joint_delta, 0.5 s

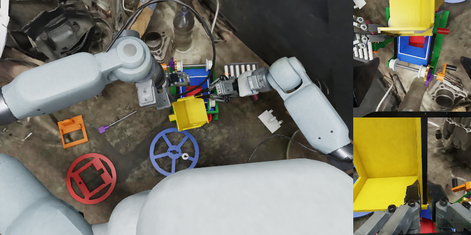R joints -53 54 4 90 0 11 -68, 381 -48 259, 2 84 -54, 95 15 27, 9. L joints -15 -44 64 -113 19 -16 62, 380 31 348, 5 -32 -95, -6 94 -33, 96. Camera 104 48 1194, 22 -2 -98, -9 -100 0

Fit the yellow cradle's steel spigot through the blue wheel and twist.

R525514479502498479506491 L500501500500500499499499
